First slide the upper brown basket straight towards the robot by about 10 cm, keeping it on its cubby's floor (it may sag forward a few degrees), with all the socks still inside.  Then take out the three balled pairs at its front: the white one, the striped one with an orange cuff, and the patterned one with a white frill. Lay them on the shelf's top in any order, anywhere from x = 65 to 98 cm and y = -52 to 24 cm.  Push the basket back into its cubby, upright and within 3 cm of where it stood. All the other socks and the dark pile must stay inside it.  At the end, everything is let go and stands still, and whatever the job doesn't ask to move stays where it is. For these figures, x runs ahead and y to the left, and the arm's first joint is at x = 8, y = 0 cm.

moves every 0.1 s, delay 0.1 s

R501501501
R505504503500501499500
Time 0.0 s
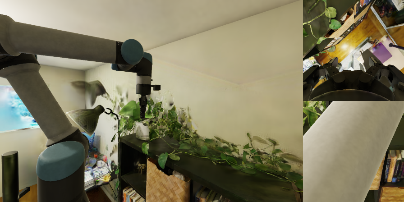C503 R489530403498600500509500400085

R510509507501503499500
R517516512501505498500
R524525517502507497500
R529533523503508496500
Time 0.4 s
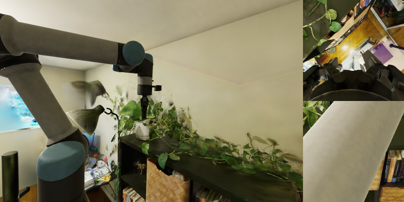C503 R492531405500600501507501400085

R534540528503510495500
R537547532504512495500
R538554535505513494500
R538560538506515494500
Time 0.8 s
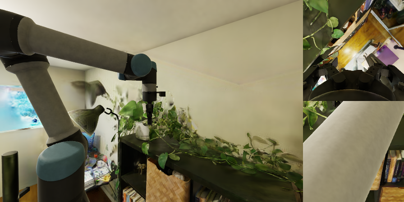C503 R500540411504600503499503400085

R536566540507516494500
R533570542508517494500
R529574542509517494500
R524576542510518494500
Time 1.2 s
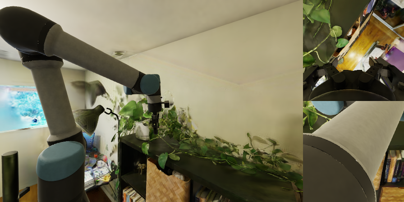C503 R510554421510599508487509401085

R518577540510518494500
R511577539511519494500
R504576536512519495500
R498574533512519495500
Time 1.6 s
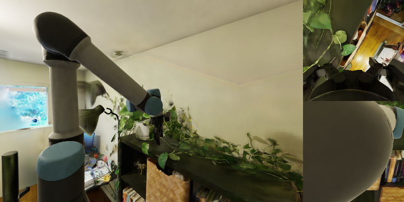C503 R515572431518597514473519406085

R491571529513518496500
R486567526513518497500
R481563522514517497500
R477557518514516498500
